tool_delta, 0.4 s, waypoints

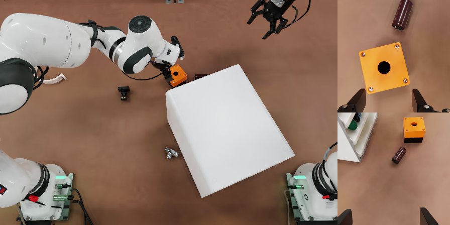R 339 812 689, -48 82 -32, -55 0 83, 89. L -24 910 555, 22 97 10, 35 1 -94, 64. Camera 1019, -2 93 38, 100 2 0

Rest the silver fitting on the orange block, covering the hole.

R500500500500500500501 L416521470506502474505
